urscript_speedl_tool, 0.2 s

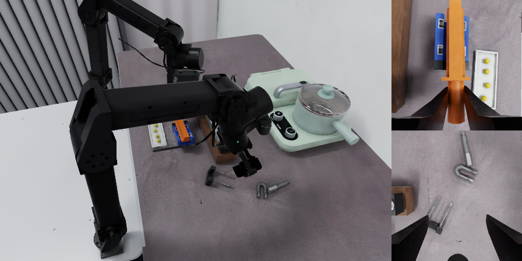R 111 548 422, 25 97 6, 27 -1 -96, 73. L -72 598 691, -1 90 -43, -93 -16 -32, 20. Camera 687, -1 71 70, 100 1 0

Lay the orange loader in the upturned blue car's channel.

speedl(in_tool([0.000, 0.000, 0.000, 0.00, 0.00, 0.00]), a=5) # right
rq_move(47) # right
speedl(in_tool([0.001, 0.003, 0.001, 0.00, 0.00, 0.00]), a=5) # left
rq_move(230) # left
